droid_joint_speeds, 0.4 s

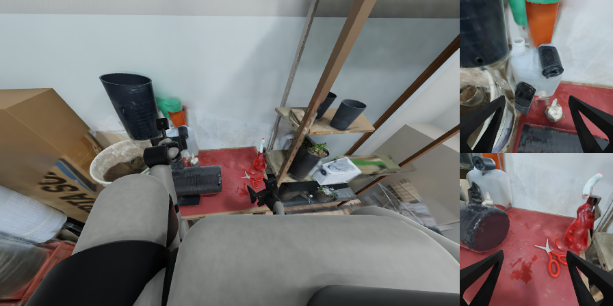R joints 44 43 -14 -135 5 -2 2, 387 -74 139, 88 42 -21, 43 -90 0, 89. L joints 16 6 20 -145 8 68 -2, 528 329 284, 85 21 -49, 24 -97 0, 89. Torso joints 704. Base. Camera 63 60 690, 69 0 -72, 0 -100 1

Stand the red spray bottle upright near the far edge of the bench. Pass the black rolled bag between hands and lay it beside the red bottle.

[0.00, 0.00, 0.00, 0.00, 0.00, 0.00, 0.00, 0.01, 0.00, 0.00, 0.00, 0.00, 0.00, 0.00, 0.00, 0.01, 0.000, 0.049, 0.002, -0.014]
